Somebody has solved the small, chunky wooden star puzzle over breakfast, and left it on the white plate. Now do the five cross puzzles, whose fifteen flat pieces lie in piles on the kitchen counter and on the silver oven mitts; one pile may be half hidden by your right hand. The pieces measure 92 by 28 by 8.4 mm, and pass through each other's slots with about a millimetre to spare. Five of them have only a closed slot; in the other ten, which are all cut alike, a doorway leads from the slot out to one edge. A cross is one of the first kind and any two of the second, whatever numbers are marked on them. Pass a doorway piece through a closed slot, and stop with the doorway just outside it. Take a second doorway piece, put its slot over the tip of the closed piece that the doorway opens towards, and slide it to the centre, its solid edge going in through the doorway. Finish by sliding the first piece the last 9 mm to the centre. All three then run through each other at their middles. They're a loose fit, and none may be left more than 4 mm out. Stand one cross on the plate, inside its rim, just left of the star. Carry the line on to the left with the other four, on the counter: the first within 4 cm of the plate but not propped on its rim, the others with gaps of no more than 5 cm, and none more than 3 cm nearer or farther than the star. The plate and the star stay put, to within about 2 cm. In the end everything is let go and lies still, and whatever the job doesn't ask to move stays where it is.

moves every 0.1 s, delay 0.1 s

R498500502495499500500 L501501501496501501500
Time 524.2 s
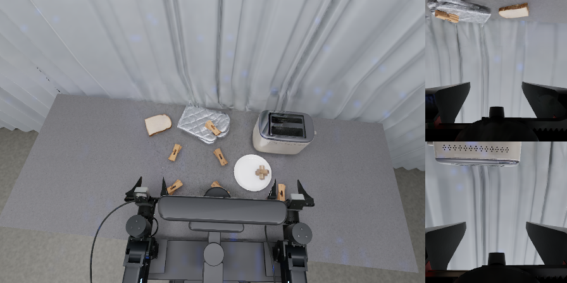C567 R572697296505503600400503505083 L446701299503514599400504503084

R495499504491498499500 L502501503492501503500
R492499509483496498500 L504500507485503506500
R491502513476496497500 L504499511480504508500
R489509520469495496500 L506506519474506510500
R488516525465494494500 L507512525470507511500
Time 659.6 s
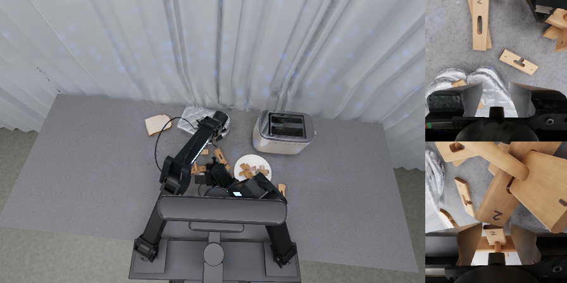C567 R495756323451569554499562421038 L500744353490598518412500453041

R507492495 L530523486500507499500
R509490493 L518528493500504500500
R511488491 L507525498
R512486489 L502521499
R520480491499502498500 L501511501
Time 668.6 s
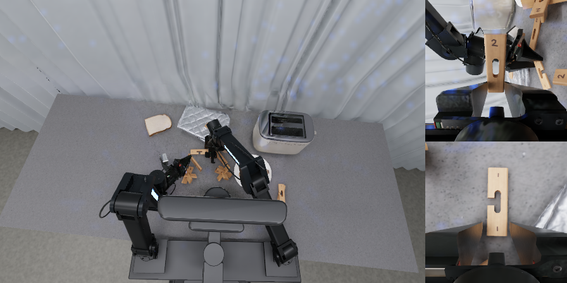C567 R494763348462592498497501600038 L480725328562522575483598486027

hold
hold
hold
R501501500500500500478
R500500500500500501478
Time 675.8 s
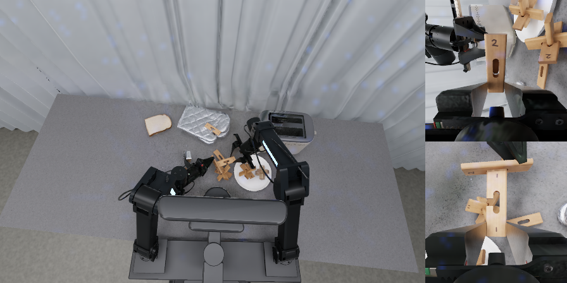C567 R525732327448582477461500592027 L505727327576521562481598490027

R492499499500494502490 L502500499
R494500499499496502490 L501500499
R496501498 L501500499
R498501498 L502500498
R498501498
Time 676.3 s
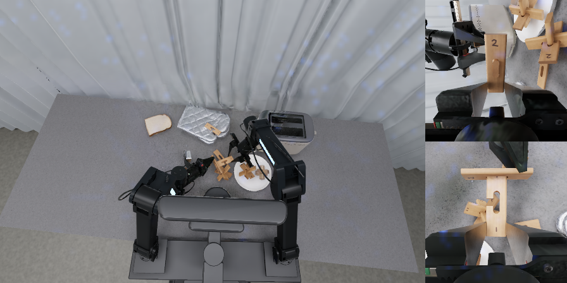C567 R523731327449582475455500589027 L505727327576521562481598490027

R498501498
R498501498
R498501499
hold
hold
hold
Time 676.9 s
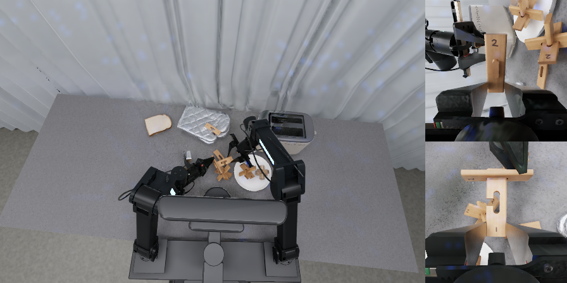C567 R522731327448581474455500589027 L505727326576521562481598490027

hold
R495499498500498500490
R490498496499497500490
R487497494
R486497493
R492498496
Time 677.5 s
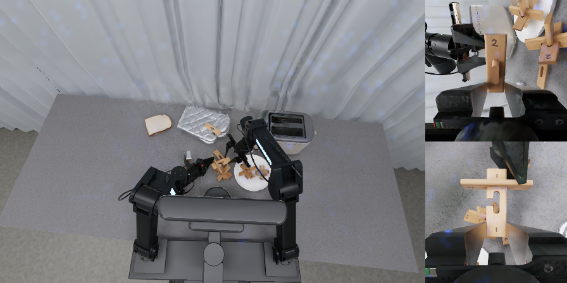C567 R518731325448580471452500588027 L505727326576521562481598490027

R494498498
R495498499
R494498498
R496499499
R497499500
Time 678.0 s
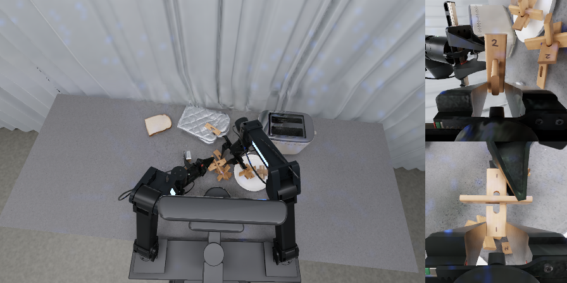C567 R514730323448580470452501588027 L505728326576521562481598490027

R498499499
R498499499
R499499499
R500499499
R501500500
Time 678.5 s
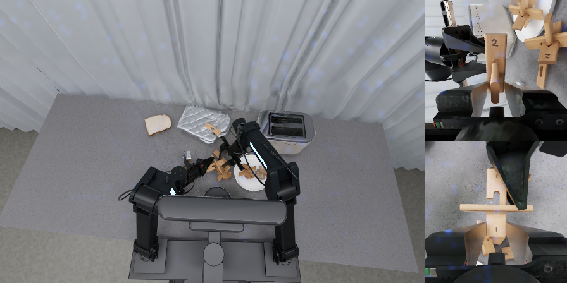C567 R512729322448580470452501588027 L505728327576521562481598490027

R501500500
hold
hold
R502500501
R502500501
hold
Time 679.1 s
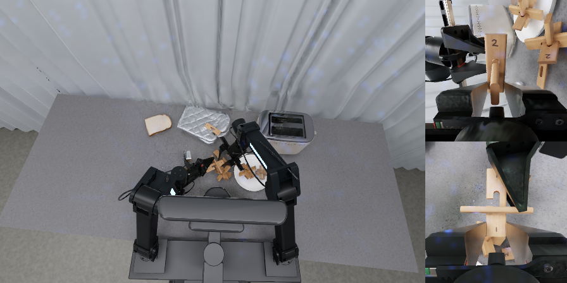C567 R512729322448580471452501588027 L505728327576521562481598490027

hold
hold
hold
hold
R501500500500500500516
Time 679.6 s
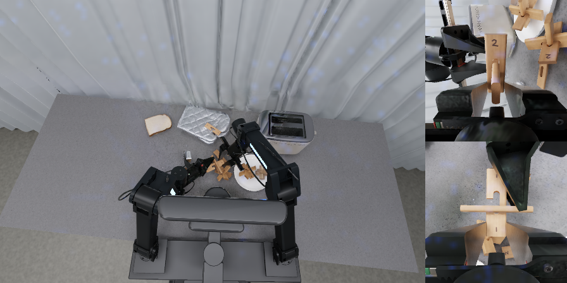C567 R512729322449581472452501588027 L505727327576521562481598490027

R500500500500500501516
R501500500500500501510
R501499501
R502496502
R502493502
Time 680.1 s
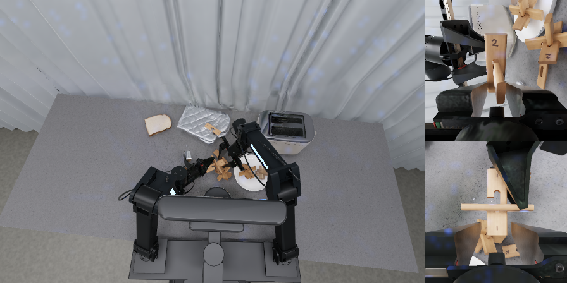C567 R513729322449581472453501588041 L505727327576521562481598490027

R505488503
R508485503
R521484505498506497500
R533484507496512494500
R551495505493525487500 L499499503497496498490
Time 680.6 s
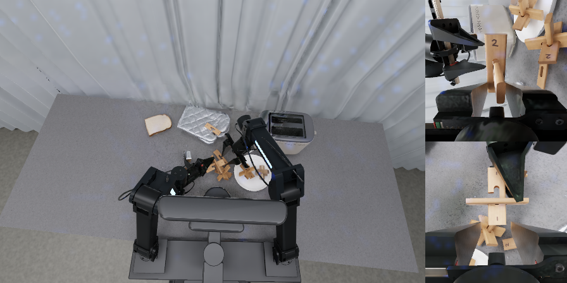C567 R518723324448581473457502590041 L505727327576521562481598490027

R562506500490536482500 L499497505495492496490
R566515493489543480500 L498495508493486493490
R564520490490545481500 L497493509492483491490
R562521484491547482500 L496492509492483490490
R561521481491548482500 L495492508493484489490
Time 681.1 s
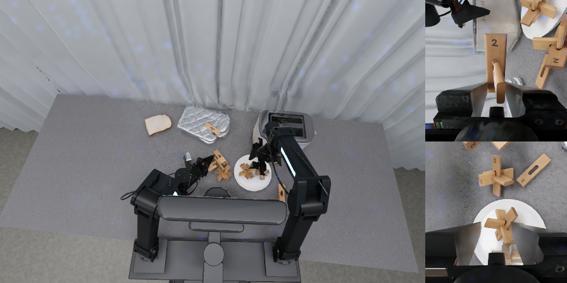C567 R547727319460591487518522596041 L505726329567522571491597479027

R558521475492549483500 L495495506494487490490
R556521470494549484500 L495495505496489492490
R552522465495549485500 L496494504498492494490
R550522463496550485500 L497494503499494495490
R543526461497547486500 L498495502499496497490
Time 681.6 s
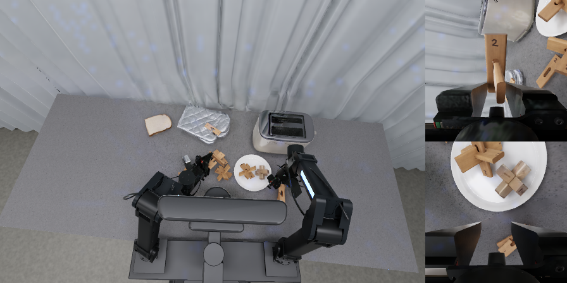C567 R573737302480598498584518551041 L503725331556521580506596471027

R539529462498545487500 L499496501500498498490
R528532471499534490500 L499498501
R519533480501525493500
R509526491501513496500
R504520496501506498500
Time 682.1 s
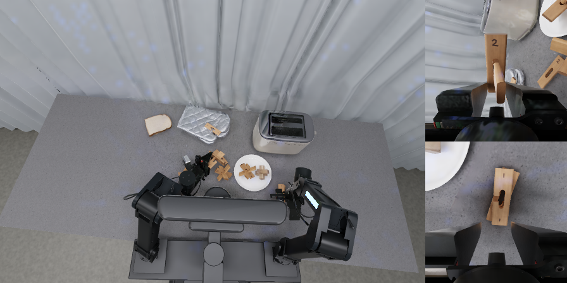C567 R586752286497600501600503499041 L503724331555520581508595471027

R502511500
R501504499
R500501499
R500501498
R500501498
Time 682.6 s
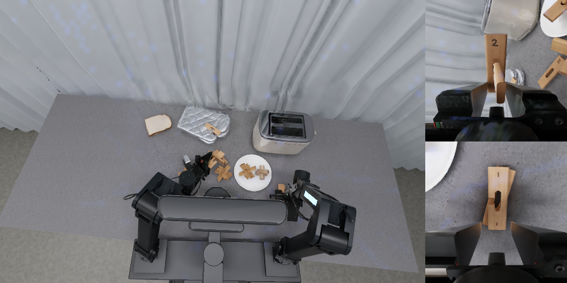C567 R587755286499600502600502495041 L503724331554520581508595471027

R500501498
R500501498
R499501498
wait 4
R500505500
R500510500
R500513501
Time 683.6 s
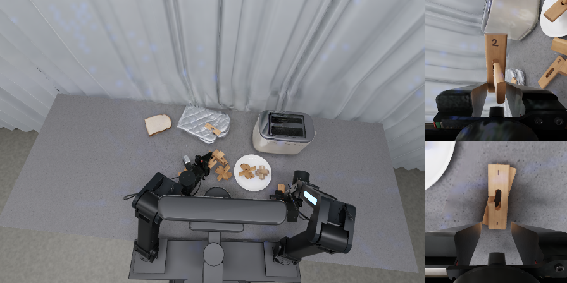C567 R586757286498600501600502495041 L503724331554520581508595471027

R501512502
R501508502
R501505502
R501502501
hold
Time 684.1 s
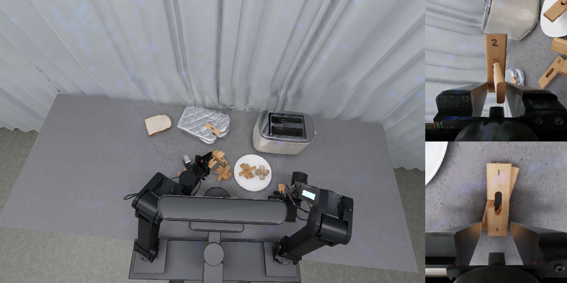C567 R586761286498600501600502495041 L503724331554520581508595471027

hold
hold
R500499501500500500474
R500499501500500500474
R500499501500500500487
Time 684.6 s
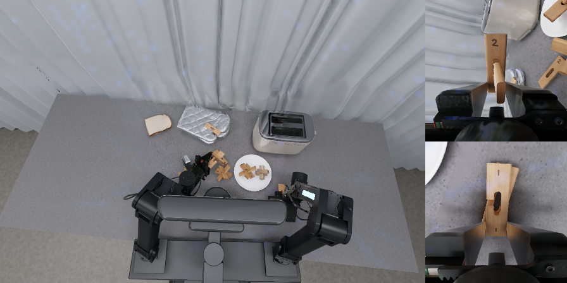C567 R587761286498600501600502495028 L503724331554520581508595471027

R500499500500500500490
R500500500500500500490
R500500500500500500490
R500497500
R500495500
R500489500
R500484500
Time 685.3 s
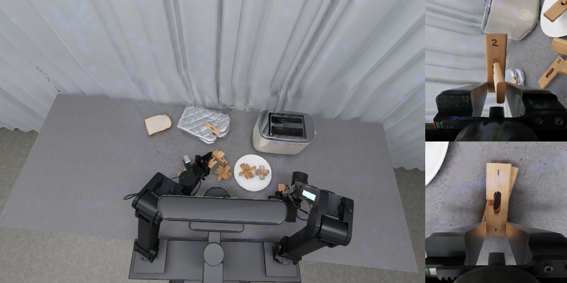C567 R587760286498600501600502495027 L503724331554520581508595471027

R496476507502489500490
R491471512504479501490
R482472520508461501490
R475476525511449500490
R470479529513442499490
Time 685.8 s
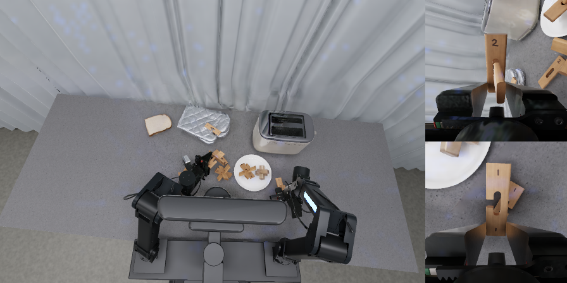C567 R583748292497600509596500528027 L503724331554520581508595471027

R470480530515440497490
R468480528516439495490
R467479528518439494490
R466477527520440492490
R465477526521441491490
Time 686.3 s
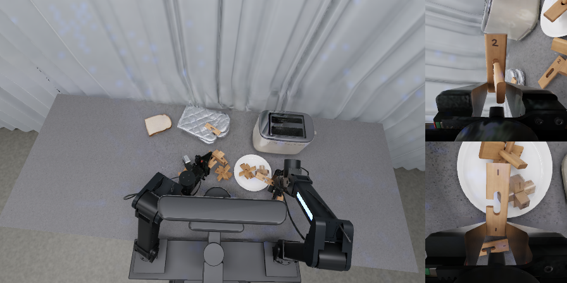C567 R568739304486596523533483593027 L503724331554520581508595471027

R463475524523441490490
R462474522525442490490
R461472520527443489490
R461470519528443488490
R460469516530444487490
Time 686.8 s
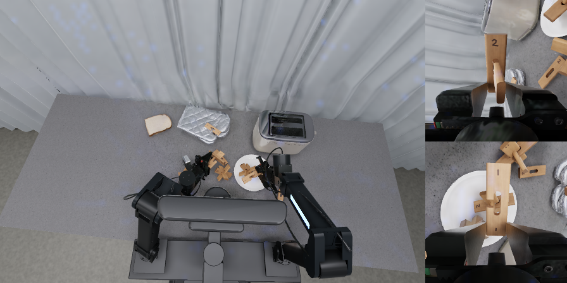C567 R551729312471589535446455571027 L503724331554520581508595471027

R459468513532445487490
R457467511534446487490
R456465510535447487490
R456465509536451488490
R456467509536453490490
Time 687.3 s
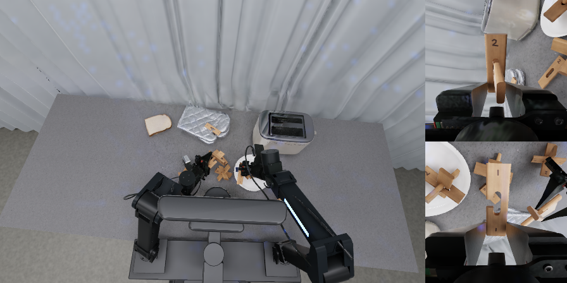C567 R533717316455579541411458483027 L503724331554520581508595471027

R458473511531462492490
R460478512526470494490
R470487513518482497490
R478491514511490500490
R487493511507495501490
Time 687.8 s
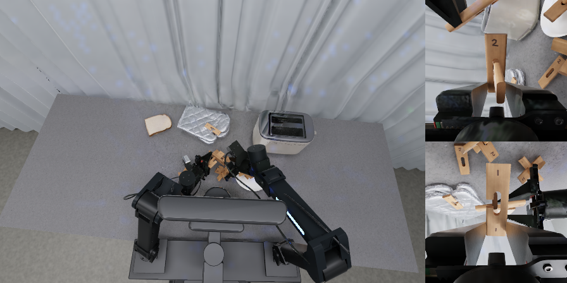C567 R517709319443571542428483433027 L503724331554520581508595471027

R492493507505497501490
R495493505504499502490
R496493505503499502490
R496494505503499502490
R496494505503499502490
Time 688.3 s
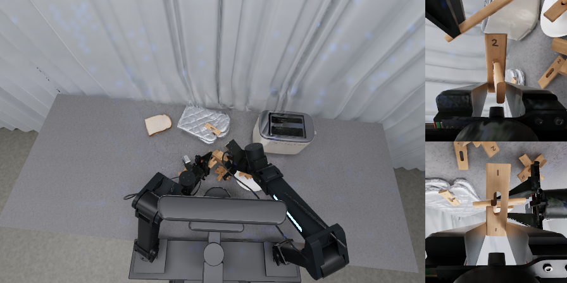C567 R515709321442570542430485430027 L503724331554520581508595471027

R497495504503499502490
R498496502
R499498501
hold
hold
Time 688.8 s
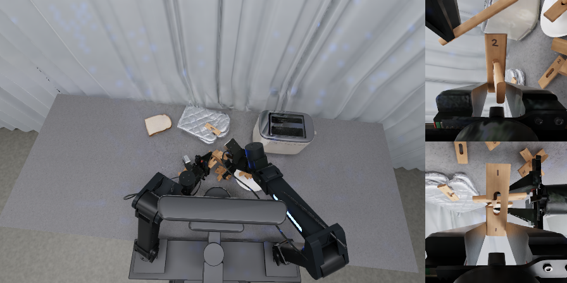C567 R514708322441568544431485429027 L503724331554520581508595471027

hold
R497504502501500499490
R495507503502500498490
R495508504
R497507504
R498506503
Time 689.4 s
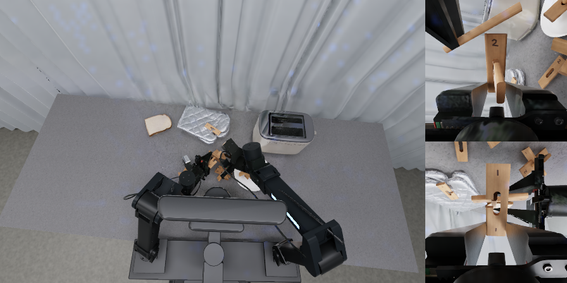C567 R512709323441568545431487429027 L503724331554520581508595471027

R499504502
R500503502
R502503503
R503503503
R503502503
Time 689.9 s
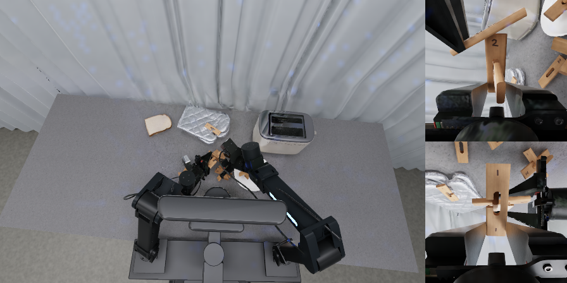C567 R512711324442568545431488429027 L503724331554520582508595471027

R502503501
R503504500
R504506498
R505507497501502500490
R505506496503502502490
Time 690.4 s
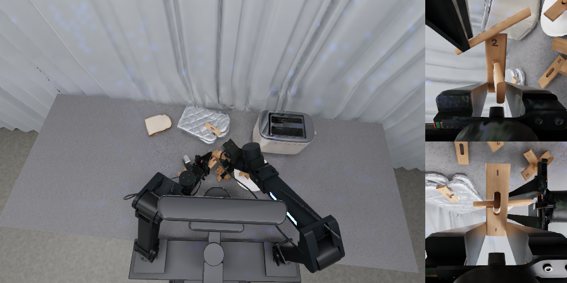C567 R513712323441568544431487428027 L503724331554520582508595471027

R504504497505502504490
R504504497506503506490
R504503498507503508490
R504502498508503509490 L500498501
R503502499508503509490 L500497501
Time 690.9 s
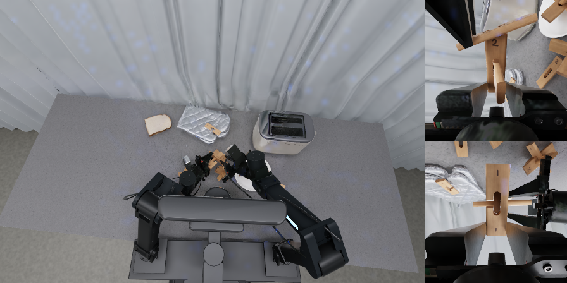C567 R514713322436556553431489428027 L503724331555521581508595470027

R503502500506503507490 L500497501
R502502500505503506490 L500498501
R502502500504503505490
R501502500503503505490
R500502500503502505490
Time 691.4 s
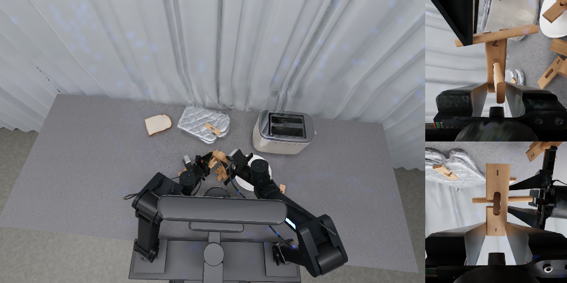C567 R514712322432541560431489429027 L503724331555520581508595471027

R500502500503502504490
R499501501503502505490
R499501502503502505490
R498500502503502505490
R498500502503502504490
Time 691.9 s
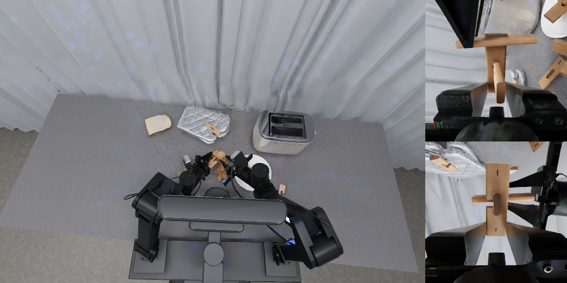C567 R513712323430532564430489429027 L504723331555520581509595471027

R499500502502502503490
hold
hold
L500502499
hold
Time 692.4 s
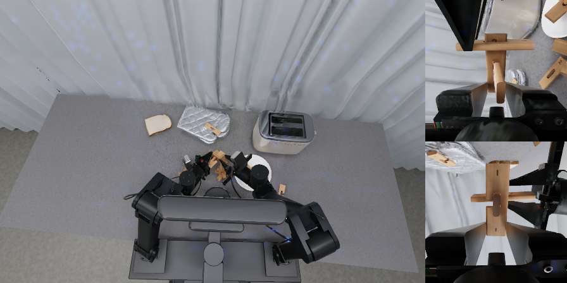C567 R513712323430528566430489430027 L503723331555519582509595471027

hold
hold
hold
R498501501500499501490
R496501503501498502490
R494501505
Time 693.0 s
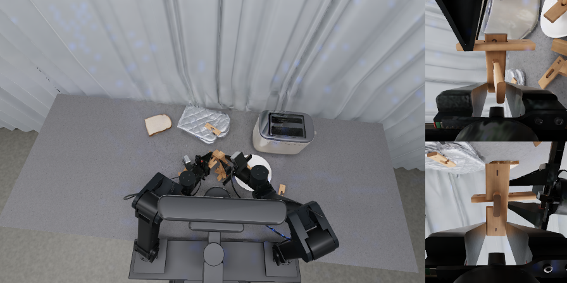C567 R513713323430528566430488430027 L503724331555520581508595471027

R493500506501498501490
R493500506
R494500506
R494500505
R495501505
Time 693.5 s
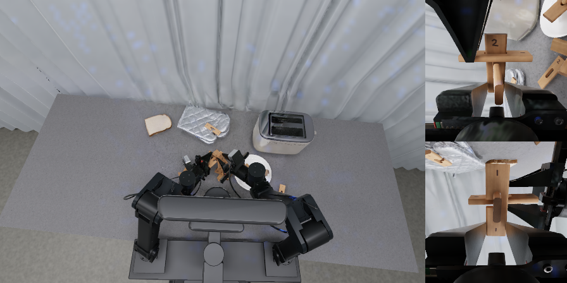C567 R510714326428527564431488429027 L503724331554520581508595471027

R494501506
R494501506500502500490
R496500504
R497500504
R496500505500501500490
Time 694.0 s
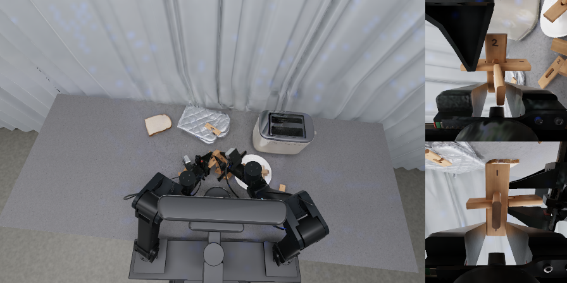C567 R508714328429527565430488430027 L503724331554520581508595471027

R496501505
R497500503
hold
hold
hold
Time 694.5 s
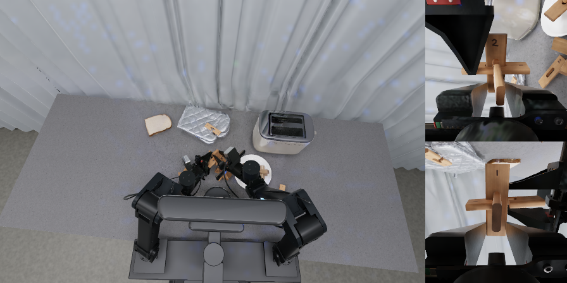C567 R506715329430527566429488430027 L503724331554520582509595471027

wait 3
R500500500500500499516
R501500500500500499516
R501501499500500500510
R502500499
R504499497
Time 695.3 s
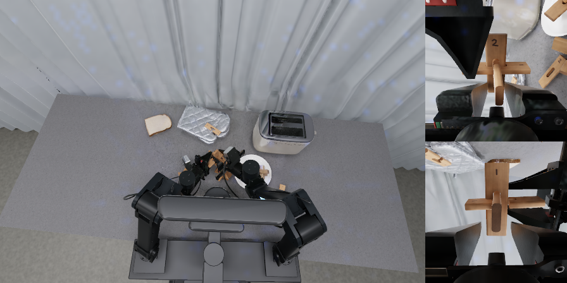C567 R506715329430527566430488430041 L503724331554520582509595471027

R506499495
R509496491
R512495489
R514489496495502503500 L497504504499499503490
R515484504489504507500 L493508508498499506490
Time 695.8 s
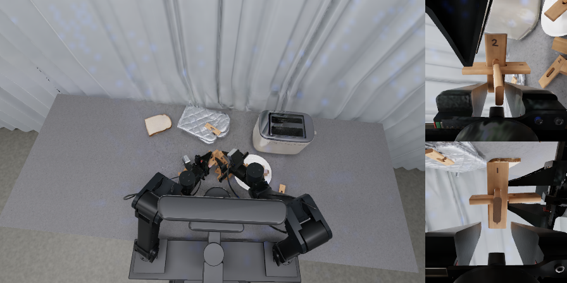C567 R510713326431527567429487431041 L503724331554520582508595471027

R506487524476508513500 L487514515495498511490
R497493540466511517500 L480518519493498515490
R494514542457515517500 L473522520491498519490
R495533537452518515500 L468525519489499522490
R496544534451521513500 L464525516487500522490
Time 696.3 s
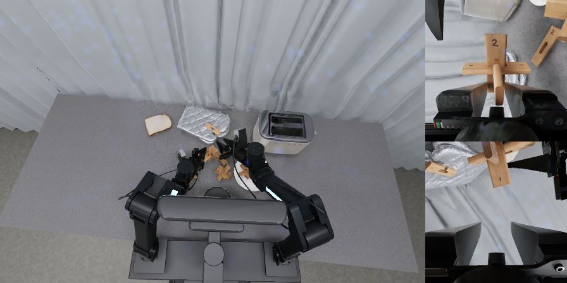C567 R511709342434539565427446458041 L495731340545538581489592463027

R496544534453523513500 L462524512486501521490
R495533534459524514500 L460522506485502520490
R494521535464525514500 L459519502484503519490
R493506531473521512500 L458516497483504518490
R494500525480518510500 L458514493482505516490
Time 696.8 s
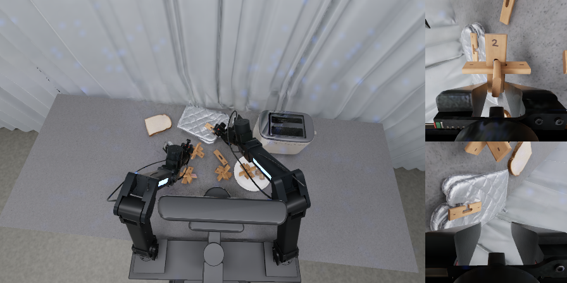C567 R507721360443562554441424526041 L476740346530566569461574446027

R496499517486513507500 L458511487481506514490
R497500512490510505500 L458509482481506512490
R499503505494505502500 L459505477480507510490
R501505501497502500500 L460502473480507509490
R501506499 L464500470480507506490
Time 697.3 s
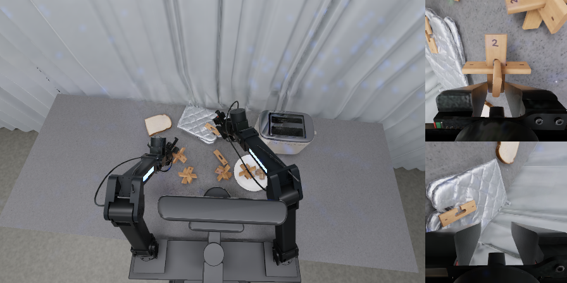C567 R505719368445565553455424546041 L455743340519587545443547432027

R501505499 L467500468481508504490
R501505500 L475504470484507502490
R501505500 L481509474486506500490
R501504500 L490512484491503499490
L496512491495501500490
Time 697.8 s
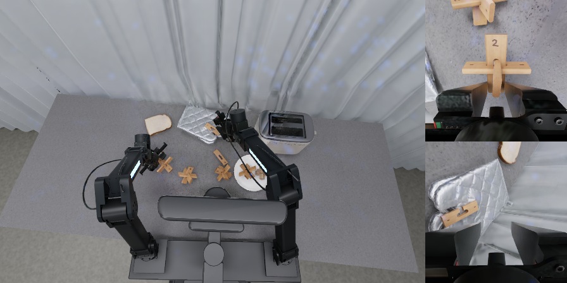C567 R505720368446566552454425547041 L442745329517596521434527430027

L500507496
L500503499
hold
hold
hold
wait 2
